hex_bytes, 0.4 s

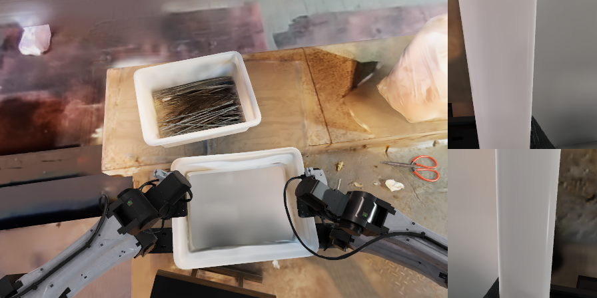R 235 735 88, -15 96 25, 99 13 11, 13. L -141 733 74, 17 98 14, 98 -18 8, 12. Camera 856, -1 94 33, 100 1 0

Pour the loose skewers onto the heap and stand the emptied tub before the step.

7B0862A6281A7FA811FFF8237A6A7B7FB7D480BFFF
